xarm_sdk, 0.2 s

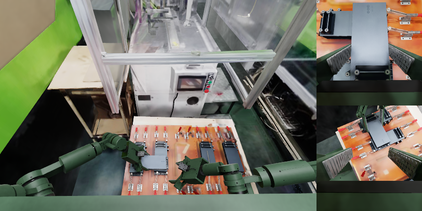R 360 -79 185, 23 45 -87, 90 -44 0, 84. L 463 65 52, -1 -50 -87, -100 2 0, 81. Base. Camera 113 4 984, 66 -1 -75, -1 -100 0
right.set_servo_cartesian([359.7, -79.3, 184.7, 179.7, -30.0, 63.8])
right.set_gripper_position(841)
left.set_servo_cartesian([462.8, 64.8, 52.3, -179.9, -29.8, -91.4])
left.set_gripper_position(813)
base.move(0.0, 0.0, 0.0)

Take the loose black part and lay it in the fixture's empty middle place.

right.set_servo_cartesian([359.7, -79.3, 184.7, 179.8, -29.9, 63.6])
right.set_gripper_position(848)
left.set_servo_cartesian([462.8, 64.7, 64.7, -179.9, -29.8, -91.4])
left.set_gripper_position(407)
base.move(-0.2, 0.0, 0.0)
